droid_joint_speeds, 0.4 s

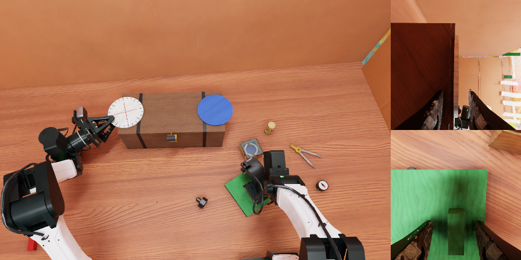R joints -4 82 35 -31 -8 -31, 249 -243 28, 23 13 -96, 47 -88 -1, 46. L joints 15 129 64 64 74 -89, 489 216 139, 52 -86 0, 1 0 100, 33. Camera 62 -36 909, 43 -3 -90, -9 -100 -1

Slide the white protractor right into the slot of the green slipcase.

[0.01, -0.01, -0.01, 0.01, 0.02, 0.01, 1.00, 0.00, 0.00, 0.01, -0.01, 0.00, 0.01, 1.00]
